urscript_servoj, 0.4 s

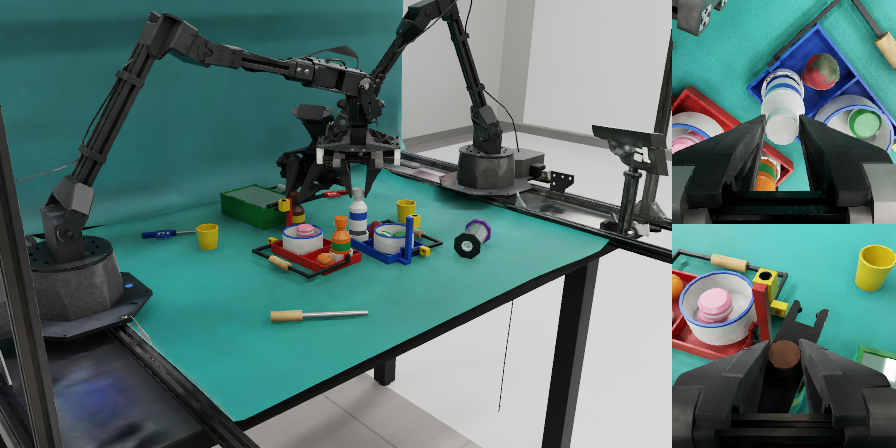R joints -31 22 33 -74 -49 37, 104 -5 80, -34 84 -42, 93 38 0, 20. L joints -5 33 -20 9 70 -54, -19 -62 108, 14 -14 -98, -69 -72 1, 21. Camera -876 703 463, 72 -60 -35, -64 -77 0
servoj([-0.5488, 0.3809, 0.5838, -1.2901, -0.8598, 0.6510]) # right
rq_move(178) # right
servoj([-0.0946, 0.5772, -0.3483, 0.1606, 1.2145, -0.9448]) # left
rq_move(171) # left

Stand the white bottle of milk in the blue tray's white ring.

rq_move(208) # right
servoj([-0.0940, 0.5858, -0.3361, 0.1602, 1.1971, -0.9472]) # left
rq_move(214) # left
